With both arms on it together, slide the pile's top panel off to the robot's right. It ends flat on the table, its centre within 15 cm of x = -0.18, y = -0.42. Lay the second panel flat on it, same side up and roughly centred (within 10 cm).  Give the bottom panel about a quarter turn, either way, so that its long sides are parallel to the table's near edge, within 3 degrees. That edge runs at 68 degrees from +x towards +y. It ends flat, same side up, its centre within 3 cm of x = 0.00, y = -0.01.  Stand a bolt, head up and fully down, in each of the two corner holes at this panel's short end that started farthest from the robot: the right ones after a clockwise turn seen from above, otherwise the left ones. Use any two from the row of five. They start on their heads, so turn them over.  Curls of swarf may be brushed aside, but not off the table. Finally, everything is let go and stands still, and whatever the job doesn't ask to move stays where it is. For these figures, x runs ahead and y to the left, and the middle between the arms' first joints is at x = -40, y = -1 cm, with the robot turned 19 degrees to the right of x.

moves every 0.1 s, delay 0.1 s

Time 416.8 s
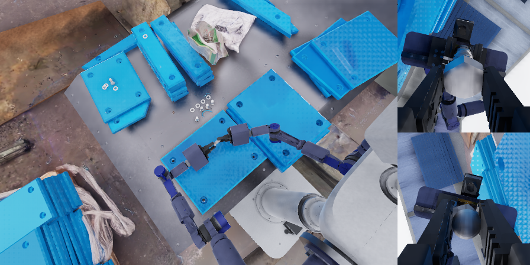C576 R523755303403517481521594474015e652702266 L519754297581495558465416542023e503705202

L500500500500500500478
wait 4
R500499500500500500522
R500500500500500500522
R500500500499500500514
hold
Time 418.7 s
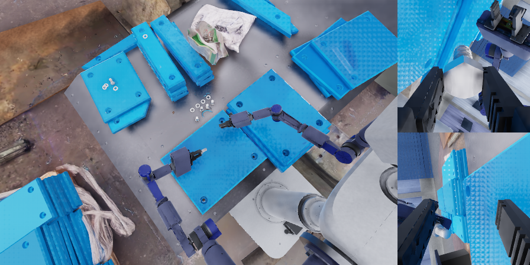C576 R527760326410538480536592515036e655709282 L500759287584532545501418557023e493702195

R488511552535489487500 L467508491491509525490
R488511552535490487500 L467509491490509525490
R488511552535490488500 L467509491491509525490
R488510553535489488500 L467508491491510525490
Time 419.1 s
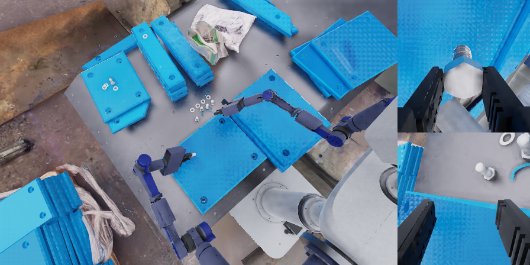C576 R522766347421562494544562564036e649710300 L486763283569567526539435565023e486698195

R488508549531490488500 L466508490490510526490
R490508544528491489500 L466508491490509526490
R491510536524493492500 L467507491491509524490
R493513530520494493500 L467507491491509524490
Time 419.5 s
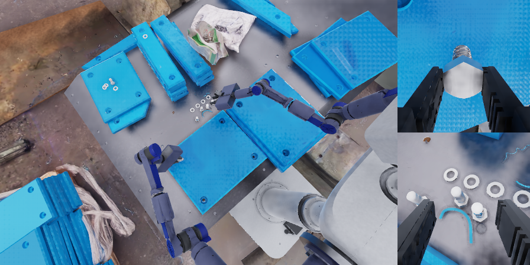C576 R517770367432572515540519590036e643707313 L471767279540591506568466565023e483694197

R496521516511496496500 L472507492492508521490e502498507
R499527506504499499500 L476507494493507518490e504500507
R500515502 L486516502496504512490
R500504500 L495525508498503507490
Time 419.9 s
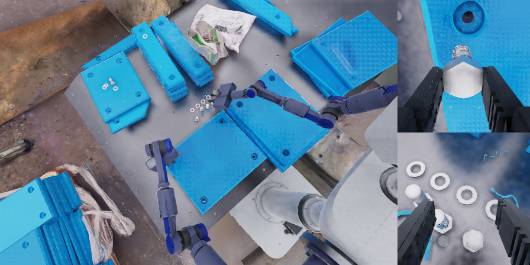C576 R516780373435573523536503593036e639705318 L460770276512599492581495559023e483693201

L500526510499501503490
L502525510
L502513507
L500502502
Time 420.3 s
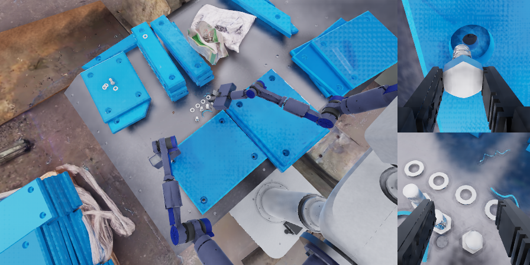C576 R516780373435572523536503593036e639705318 L459781279507599490582499558023e486693206

hold
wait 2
L502503501
L503506502
L504507503500501500490
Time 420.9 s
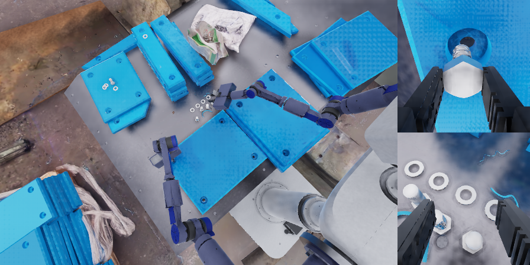C576 R516780373435572523536503593036e639705318 L460781280507599491582499558023e487692207

L504507502
L502503501
hold
hold
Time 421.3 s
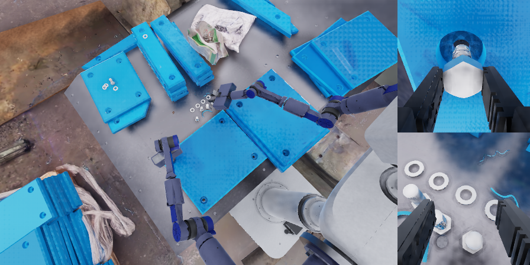C576 R516780373435572523536503593036e639705318 L461783281507599490582499557023e488693209

hold
L500502500
L500504500
L500503500
L500503500
L500504500
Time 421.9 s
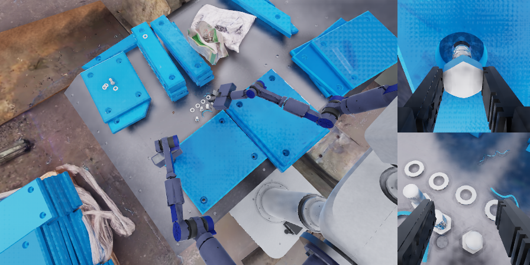C576 R516780373435572523536503593036e639705318 L461785281507599490582499557023e488693209

L500503500
L500503500
L501504500
L501504501
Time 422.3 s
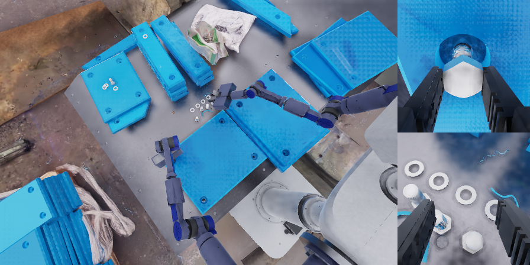C576 R516780373435572523536503593036e639705318 L461786280507599490582499557023e488693209

L500503501
L500503500
L500504500
L501504500
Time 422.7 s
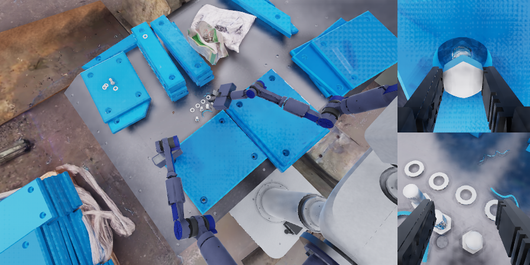C576 R516780373435572523536503593036e639705318 L461788280507599490582500557023e489693210

L501504500
L500503500
L500501500499500500514
L500500500499500500512
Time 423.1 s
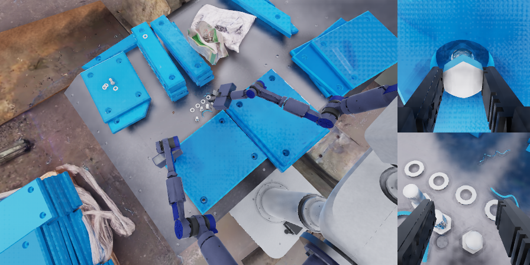C576 R516780373435572523536503593036e639705318 L461789280507599490582500557024e489693211

L500499501500500500508
hold
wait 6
R504510502499501496495 L500492500
R509521504497501492495 L500484500
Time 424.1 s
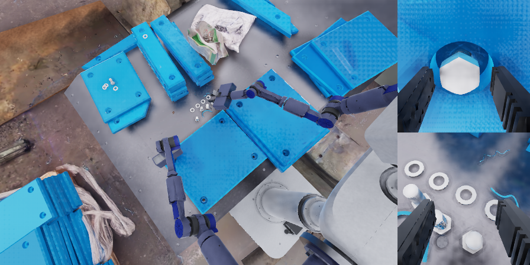C576 R516781373436573523536502593035e639705318 L461789281507599490582500557034e489692211

R508521503498501494500 L501475501501500498500
R505518502499501497500 L502468501502499497500
R503517500 L509475503505498492500
R500516500 L517485504507497487500
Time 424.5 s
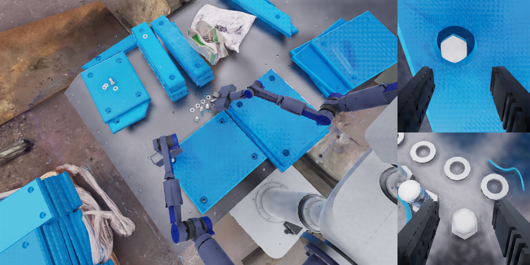C576 R519790374442578522537502593032e635703321 L463777282511599493582495557034e486692207

R500510500500500500468 L520489504508496485500
R501502500500500500468 L521492504508496484500
R500499500500500500482 L522492504508496483500
R500500500500500500486 L522492504509495483500
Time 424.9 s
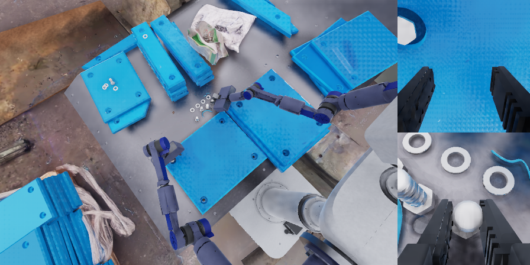C576 R519793374442578522537502593015e634702322 L471772285534594506574469559034e485694202

R500501500500500500486 L522492504509495483500
R500500500500500500486 L522492504509496483500
R500486500 L522491505509496483500
R499474501 L523491505509496483500
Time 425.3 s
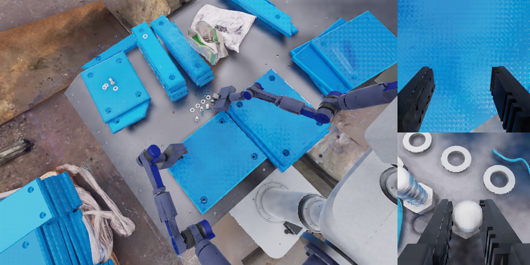C576 R519792374442578522537502593015e635702321 L481768287556580522559443557034e487697199

R498459497497501501490 L523491505509496483500
R500450490494503503490 L522491504508495483500
R501465477487507507490 L522491504508495483505
R502482465481509510490 L522492504509496483505
